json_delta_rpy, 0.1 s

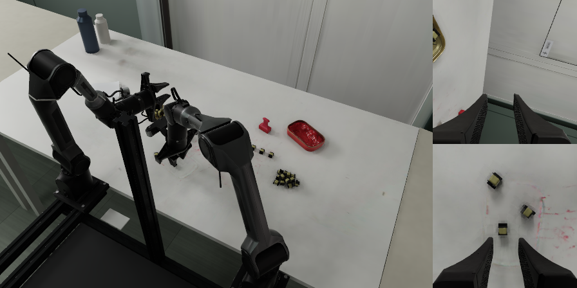R 222 100 39, 4 12 -99, 98 -21 1, 32. L 362 230 166, 97 -18 -17, 20 17 96, 33. Camera -400 -388 925, 60 33 -72, 49 -87 0

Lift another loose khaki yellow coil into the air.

{"right": {"position": {"x": -0.1, "y": -0.5, "z": -4.8}, "rotation": {"roll": -0.6, "pitch": 0.3, "yaw": -0.1}, "grip": 0.33}, "left": {"grip": 0.34}}
